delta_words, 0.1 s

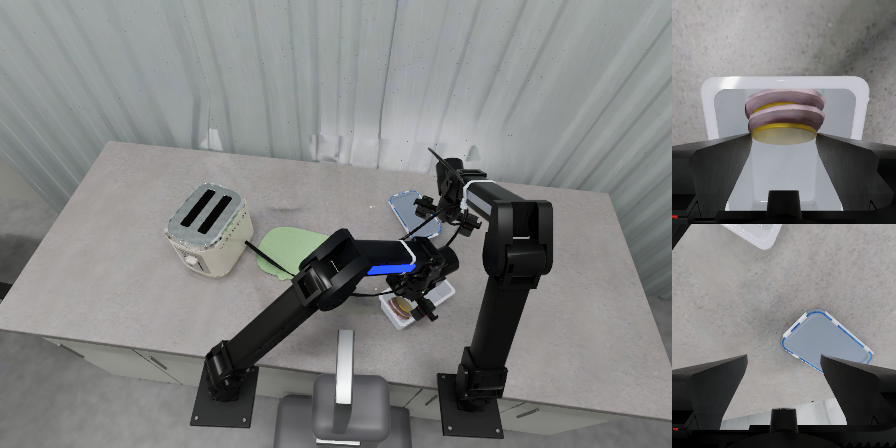R 305 849 584, 12 97 23, -88 0 47, 73. L 200 934 392, 0 100 1, -53 -1 85, 57. Camera 984, 2 82 57, 100 -2 0

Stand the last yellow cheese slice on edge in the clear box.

R right 0 close 1 L right 0 close 13
